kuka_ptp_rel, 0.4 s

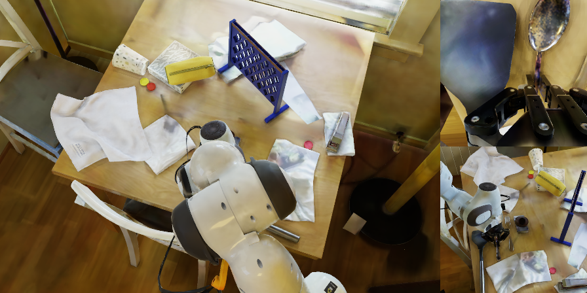R joints 49 29 -29 -136 10 153 128, 454 109 15, -6 -20 -98, 92 -40 2, 11. Camera -84 164 1367, 45 0 -89, 0 -100 0

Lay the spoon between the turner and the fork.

PTP_REL {A1 -0.14, A2 0.07, A3 0.07, A4 0.31, A5 -0.34, A6 -0.35, A7 0.21}
GRIP(0.3)
